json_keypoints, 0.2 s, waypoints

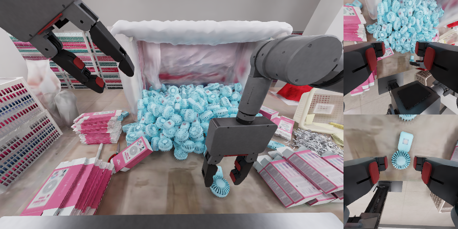R 360 -205 67, -8 0 -100, 5 -100 0, 100. L 519 187 427, 30 -42 -85, -5 -90 43, 106. Base. Head 0 35. Camera 129 -2 555, 82 -1 -58, -1 -100 0
{"right": {"points": [369.9, -204.9, 186.8, 357.3, -145.6, 67.3, 363.4, -264.9, 67.2]}, "left": {"points": [482.4, 238.0, 529.6, 515.6, 130.3, 454.3, 522.1, 243.8, 400.1]}, "base": [0.0, 0.0, 0.000], "head": [0.000, 0.610]}

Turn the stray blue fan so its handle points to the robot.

{"right": {"points": [367.9, -206.0, 175.3, 356.3, -146.4, 55.8, 362.2, -265.8, 55.4]}, "left": {"points": [482.3, 237.9, 529.6, 515.7, 130.2, 454.3, 522.1, 243.8, 400.1]}, "base": [-0.1, -0.2, 0.000], "head": [0.000, 0.609]}
